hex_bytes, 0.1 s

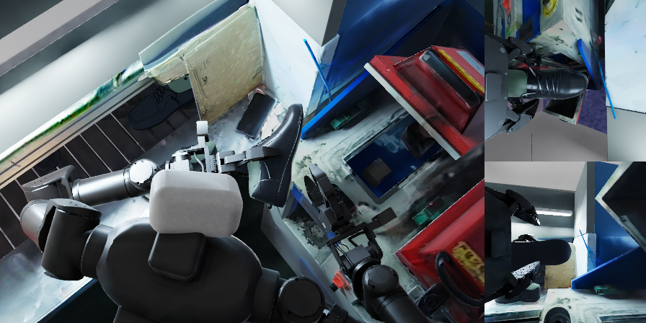R 157 1157 437, -45 -4 89, 0 100 5, 92. L 99 1190 474, 99 -1 15, -1 -100 -2, 82. Camera 1530, 0 93 37, 100 0 0

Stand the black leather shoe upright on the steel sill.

7FD7FC8058008008000008008008008008008008D8
